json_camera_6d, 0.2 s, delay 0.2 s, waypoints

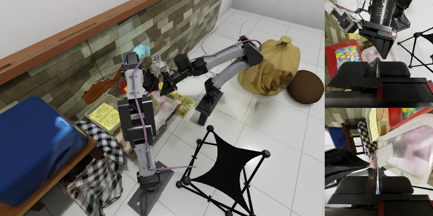R -4 -78 839, -84 52 14, 35 33 87, 2. L -26 -106 816, 64 -1 77, 58 66 -48, 1. Camera 1032, -1 -61 -79
{"right": {"position": [-0.004, -0.078, 0.839], "rotation": [-0.403, -0.789, 0.464, 0.353, 0.334, 0.874], "gripper": 0.002}, "left": {"position": [-0.026, -0.106, 0.816], "rotation": [0.503, -0.753, -0.425, 0.583, 0.658, -0.476], "gripper": 0.001}}

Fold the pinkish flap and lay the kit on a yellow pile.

{"right": {"position": [-0.004, -0.078, 0.839], "rotation": [-0.408, -0.792, 0.455, 0.357, 0.321, 0.877], "gripper": 0.000}, "left": {"position": [-0.031, -0.098, 0.823], "rotation": [0.497, -0.767, -0.407, 0.598, 0.642, -0.480], "gripper": 0.000}}
